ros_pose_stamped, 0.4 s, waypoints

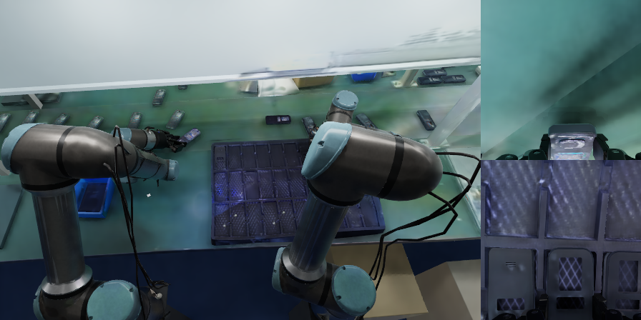R 548 -374 47, 6 3 -100, -6 100 3, 46. L 659 211 23, 47 -53 -71, 75 66 0, 45. Camera -120 -21 1028, 55 -2 -83, -6 -100 -2
right_pose: {position: {x: 0.5481, y: -0.3736, z: 0.0474}, orientation: {x: -0.029, y: 0.999, z: 0.014, w: 0.031}}
right_gripper: {position: 0.0463}
left_pose: {position: {x: 0.6587, y: 0.2109, z: 0.0234}, orientation: {x: 0.380, y: 0.843, z: -0.156, w: 0.348}}
left_gripper: {position: 0.0452}

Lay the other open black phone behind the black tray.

right_pose: {position: {x: 0.5498, y: -0.3743, z: 0.0611}, orientation: {x: -0.029, y: 0.999, z: 0.005, w: 0.018}}
right_gripper: {position: 0.0063}
left_pose: {position: {x: 0.6578, y: 0.2107, z: 0.0341}, orientation: {x: 0.378, y: 0.843, z: -0.160, w: 0.348}}
left_gripper: {position: 0.0052}
